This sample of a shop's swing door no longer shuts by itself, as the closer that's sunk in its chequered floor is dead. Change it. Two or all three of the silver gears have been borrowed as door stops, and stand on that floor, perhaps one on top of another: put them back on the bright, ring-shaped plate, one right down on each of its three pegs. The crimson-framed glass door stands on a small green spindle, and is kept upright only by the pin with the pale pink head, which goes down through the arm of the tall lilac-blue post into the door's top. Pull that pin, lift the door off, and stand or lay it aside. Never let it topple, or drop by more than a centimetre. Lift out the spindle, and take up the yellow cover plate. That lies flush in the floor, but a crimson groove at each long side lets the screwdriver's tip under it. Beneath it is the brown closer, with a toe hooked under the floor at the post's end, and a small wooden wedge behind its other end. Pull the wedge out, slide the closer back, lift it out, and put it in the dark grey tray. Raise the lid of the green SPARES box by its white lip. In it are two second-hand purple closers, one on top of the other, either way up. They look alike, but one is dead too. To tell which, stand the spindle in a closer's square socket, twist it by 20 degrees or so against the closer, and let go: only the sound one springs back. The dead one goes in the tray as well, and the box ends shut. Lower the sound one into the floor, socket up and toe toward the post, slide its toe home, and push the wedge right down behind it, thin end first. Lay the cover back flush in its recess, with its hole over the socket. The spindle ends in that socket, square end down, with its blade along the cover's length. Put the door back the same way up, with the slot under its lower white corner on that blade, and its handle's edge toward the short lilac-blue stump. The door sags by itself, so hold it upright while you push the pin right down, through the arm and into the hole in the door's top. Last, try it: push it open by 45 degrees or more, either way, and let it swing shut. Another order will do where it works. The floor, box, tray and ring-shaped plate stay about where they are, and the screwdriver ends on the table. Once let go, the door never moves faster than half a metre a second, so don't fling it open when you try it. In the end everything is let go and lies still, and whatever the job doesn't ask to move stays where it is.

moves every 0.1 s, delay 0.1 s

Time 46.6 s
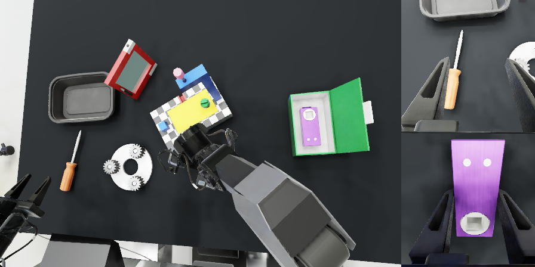C576 R465678250476597506527501596040 L365639241508557582600500490054

R500500501500500500517 L500500500500500500484
R500500501500501500514 L500500500500500500491
hold
hold
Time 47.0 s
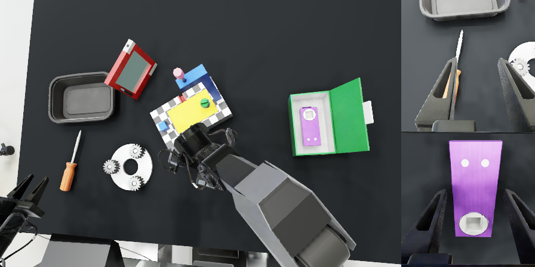C576 R465678250476597506527501596054 L365639241508557582600500490039

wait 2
R500491499 L518504509498509496500
R500482500 L536508519497518493500
R509469499502504503500 L556513527496524490500
R519460498504509506500 L564517530495524491500
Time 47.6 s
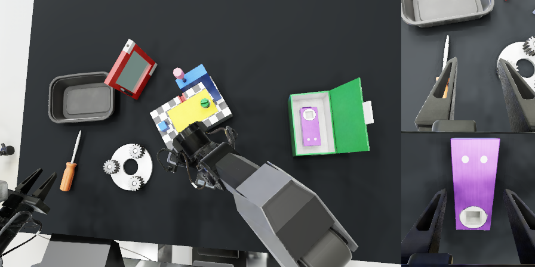C576 R466674250476597506528501596055 L372641246520557580597497478039

R540456494509518513500 L570519531495522494500
R556457491512525518500 L570521531495518496500
R568457488514529520500 L570521530496515498500
R567456490517530520500 L568522530497512499500
